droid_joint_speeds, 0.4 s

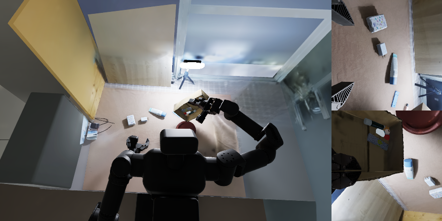R joints -61 -65 69 -113 32 -13 37, 508 -104 260, 49 54 -68, 18 70 69, 4. L joints 57 15 4 -143 12 26 3, 275 234 101, 81 -9 -57, -12 -99 -1, 108. Camera -142 39 1366, 45 2 -89, 6 -100 1

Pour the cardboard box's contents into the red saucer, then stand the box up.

[0.20, -0.15, 0.05, -0.42, 0.33, 0.42, -0.17, 1.00, 0.00, 0.00, 0.00, 0.00, 0.00, 0.00, 0.00, 0.00]
